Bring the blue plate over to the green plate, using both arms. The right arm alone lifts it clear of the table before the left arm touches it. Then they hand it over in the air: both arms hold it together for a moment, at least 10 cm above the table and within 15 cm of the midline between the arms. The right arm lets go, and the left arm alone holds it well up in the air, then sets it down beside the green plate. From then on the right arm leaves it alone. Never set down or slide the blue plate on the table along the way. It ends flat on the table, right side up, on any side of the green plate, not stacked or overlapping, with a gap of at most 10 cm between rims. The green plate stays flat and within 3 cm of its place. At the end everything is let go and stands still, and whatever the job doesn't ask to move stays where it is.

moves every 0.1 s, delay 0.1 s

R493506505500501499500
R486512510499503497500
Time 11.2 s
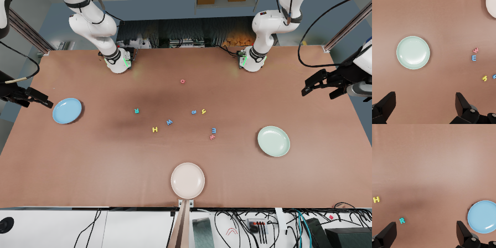C570 R357622314499600498400500504089e360566435 L609612316497600499401497513089e623568432

R473522519498505495494
R463529527497507492494
R453536539496508490490
R448540547495509488495
R446543551494509488491
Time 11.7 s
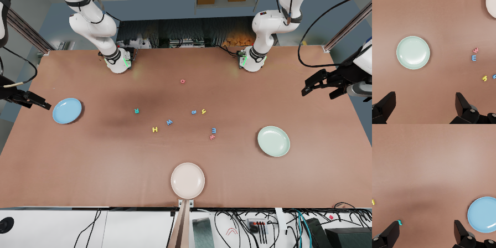C570 R342634320506600497401507514079e359565440 L609612316497600499401497513089e623568432

R448545552493509487495
R450546551493510487491
R451546549493510487495
R451546547493510488490
R451545545493510488494
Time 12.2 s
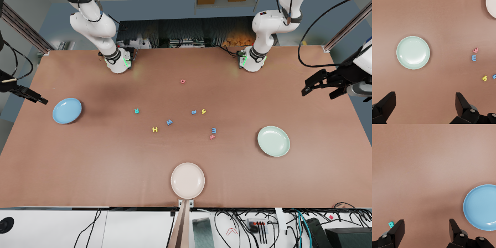C570 R319653337520597490406522527069e355563450 L609612316497600499401497513089e623568432

R451544543493510488490
R451544541493510488495
R449545539493510489491
R447548536494510489495
R446551534495510489491
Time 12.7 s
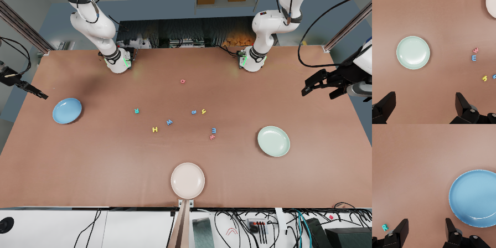C570 R298671355533592480415538537055e350564449 L609612316497600499401497513089e623568432

R444553532495510489495
R443555531495510489491
R441555531495510489495
R441554530496510489492
R441554529496509488500
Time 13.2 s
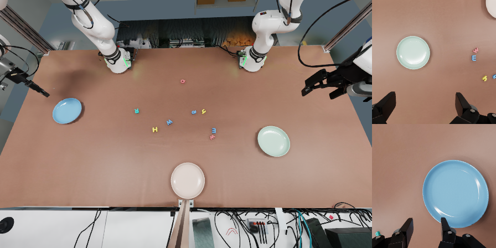C570 R278692370541586469428551547045e339569437 L609612316497600499401497513089e623568432

R446551524496507490500
R450549521497506491500
R460544514497503494500
R468539508498501496500
R480529500497499498500
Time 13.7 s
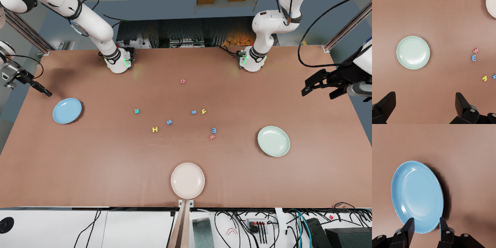C570 R261711381545582464437558552042e323580424 L609612316497600499401497513089e623568432

R489521494497499498500
R495509491497499499500
R497501492497499499500
R497495493496500499500
R497494494496500499500
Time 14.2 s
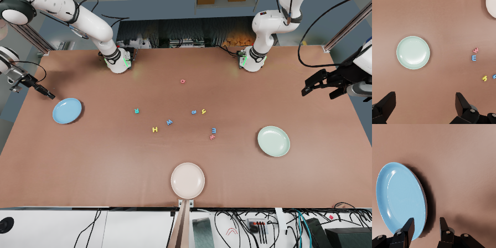C570 R259718381546582465437558552042e318586420 L609612316497600499401497513089e623568432

R498494495496500499500
R498494496496500499500
R499495497497500499500
R499497498
R500499498
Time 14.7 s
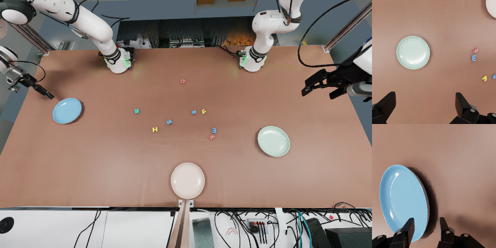C570 R259716380547580463438560550042e318586420 L609612316497600499401497513089e623568432

hold
hold
hold
hold
R504506498
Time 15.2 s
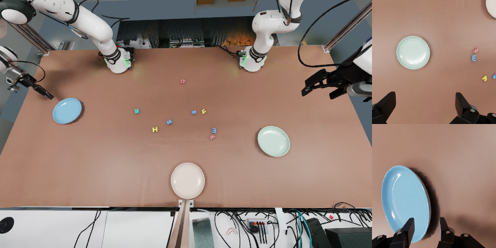C570 R259716379547580462438560550042e317586420 L609612316497600499401497513089e623568432

R507511495
R511517492
R514523491
R515527492
R515529493
R513526494502500502500
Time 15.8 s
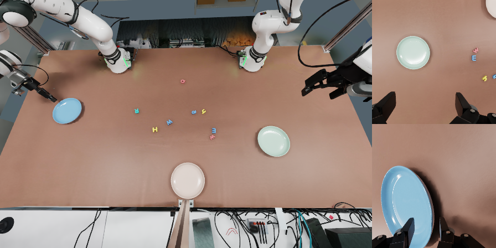C570 R263722375549578461439562549042e317588418 L609612316497600499401497513089e623568432

R511522496502500503500
R508517497502500503495
R506513499502501503495
R504509501502501503480
R503507502501501503485
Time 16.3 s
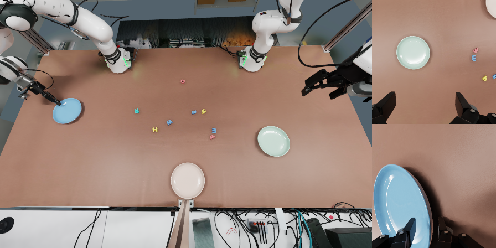C570 R266727373549578462439562549036e316590416 L609612316497600499401497513089e623568432

R503506503501501503485
R502505503502500503500
R502505503502500503500
R502505503502500503500
R502505503502500503500
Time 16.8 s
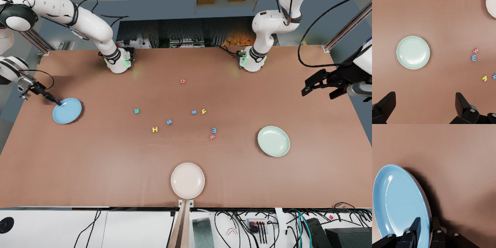C570 R266728373548579461439562549022e316590415 L609612316497600499401497513089e623568432

R503503503
R503501502
R502499502
R500497501
R500497502
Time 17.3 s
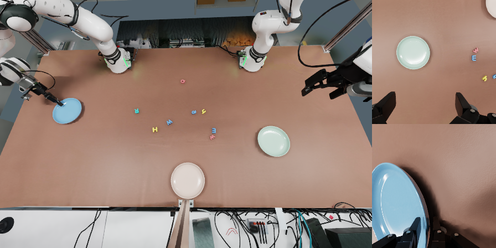C570 R267730373547580463437560550022e317590415 L609612316497600499401497513089e623568432

R500497502
R500497502
R500497501
R500497500
R500497499
R500498498
hold
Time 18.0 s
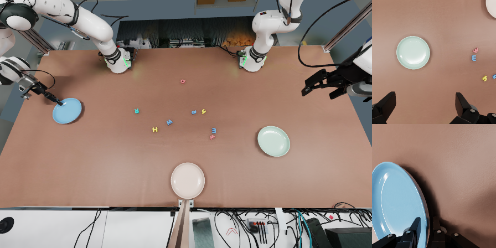C570 R267729373547580463437560550022e317589415 L609612316497600499401497513089e623568432

hold
hold
hold
R500501500500500499479
R500501500500500499479
R500501500500500499480
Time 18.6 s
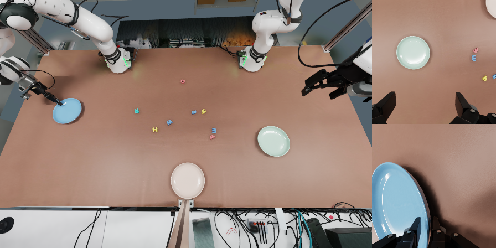C570 R267729373547580463437560550006e318589415 L609612316497600499401497513089e623568432

R500501500500500499494
R500501500500500499494
R500501500500500499494
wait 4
R501494500
R501486500
R508474498 L496503501500500501500
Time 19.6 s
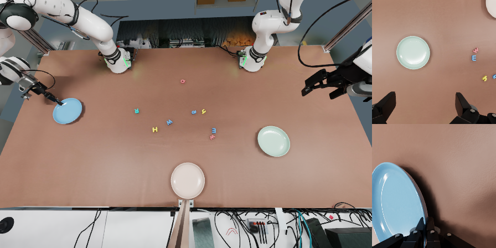C570 R267729373547580463438560550006e318588416 L609612316497600499401497513089e623568432

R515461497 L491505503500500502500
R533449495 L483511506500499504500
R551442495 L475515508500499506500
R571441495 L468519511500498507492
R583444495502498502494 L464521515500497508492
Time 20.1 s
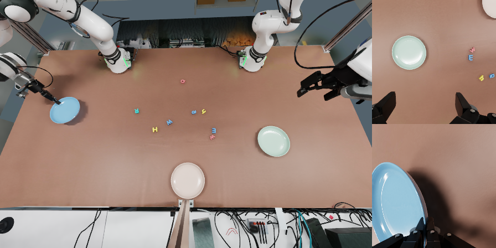C570 R276715369549578461439563549006e326580422 L604616316493600500401493513088e623568432

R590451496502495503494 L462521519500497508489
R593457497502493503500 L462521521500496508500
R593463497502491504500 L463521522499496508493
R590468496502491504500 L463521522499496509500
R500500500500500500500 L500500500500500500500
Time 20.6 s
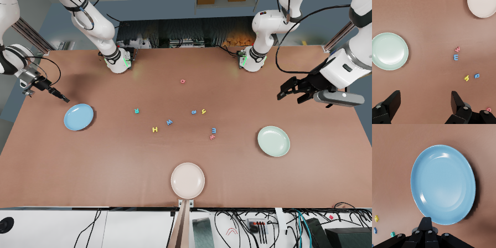C570 R310700364553577465436563544001e342568436 L590624320483598501402483511074e622567435

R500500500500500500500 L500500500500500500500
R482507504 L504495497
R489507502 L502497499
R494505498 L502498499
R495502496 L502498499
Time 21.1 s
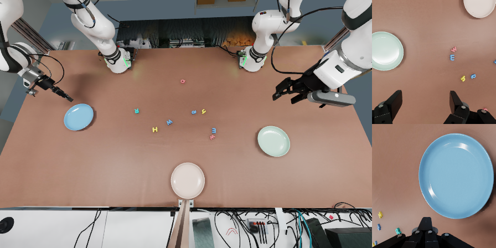C570 R311700365553577465438564545001e345566440 L589625320482598501402482511073e622567437

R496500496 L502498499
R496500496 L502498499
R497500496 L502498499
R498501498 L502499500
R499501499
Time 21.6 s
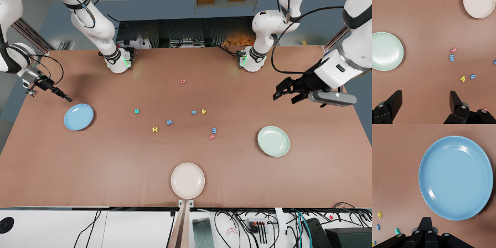C570 R310700364553577465437564544001e344566439 L589624320482598501402482511073e622567436

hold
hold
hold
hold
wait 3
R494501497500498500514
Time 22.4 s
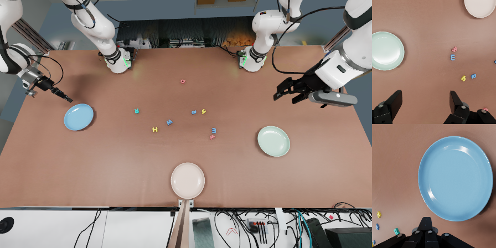C570 R310700364553577465436563544001e344567438 L590625320483598501402483511073e622567436

R488502495500495500500
R477504491500490501509
R467508489501486501500
R457514487502481502505
R449518486504477503509
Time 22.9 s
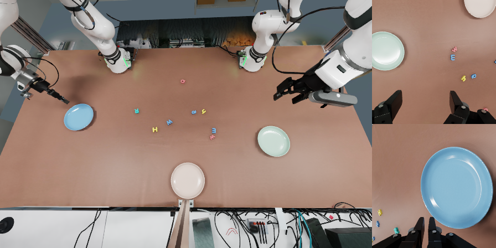C570 R304699359556576467432565535010e340570431 L590625320483598501402483511073e622567436

R445522485505474503518
R444524484505474503510
R445527484505473503518
R445528484505473504509
R450528486504475504513
